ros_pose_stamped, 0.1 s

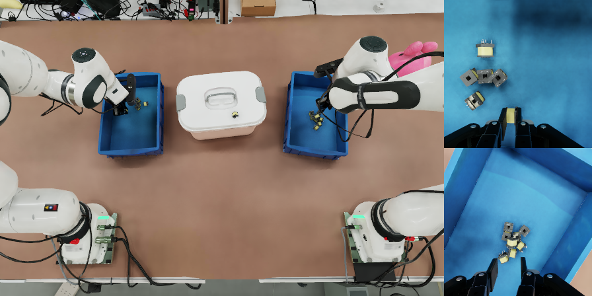R 415 -379 121, 0 0 -100, 36 -93 0, 33. L 458 442 35, -1 0 -100, -100 -7 1, 15. Camera -87 23 1040, 35 0 -94, 0 -100 -1
right_pose: {position: {x: 0.4147, y: -0.3790, z: 0.1212}, orientation: {x: 0.983, y: 0.183, z: 0.000, w: 0.001}}
right_gripper: {position: 0.0330}
left_pose: {position: {x: 0.4577, y: 0.4419, z: 0.0348}, orientation: {x: 0.731, y: -0.682, z: -0.001, w: 0.004}}
left_gripper: {position: 0.0154}

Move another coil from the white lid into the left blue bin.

right_pose: {position: {x: 0.4147, y: -0.3791, z: 0.1213}, orientation: {x: 0.983, y: 0.183, z: 0.000, w: 0.001}}
right_gripper: {position: 0.0327}
left_pose: {position: {x: 0.4580, y: 0.4419, z: 0.0340}, orientation: {x: 0.728, y: -0.685, z: -0.003, w: 0.002}}
left_gripper: {position: 0.0334}
